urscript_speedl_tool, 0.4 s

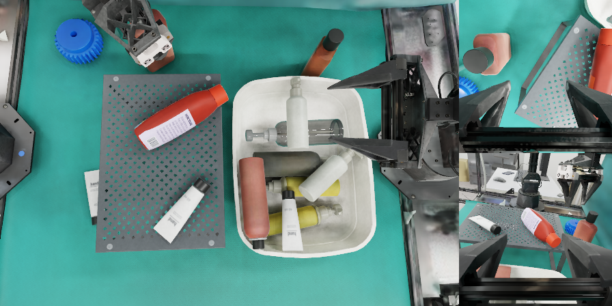R 175 407 134, -100 5 1, 1 -16 99, 65. L -104 451 269, 23 97 10, 57 -5 -82, 65. Camera 691, 5 98 18, 100 -5 0

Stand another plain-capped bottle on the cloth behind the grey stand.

speedl(in_tool([0.000, 0.000, 0.000, 0.00, 0.00, 0.00]), a=5) # right
rq_move(0) # right
speedl(in_tool([0.013, 0.120, 0.035, 0.01, -0.38, 0.07]), a=5) # left
rq_move(0) # left
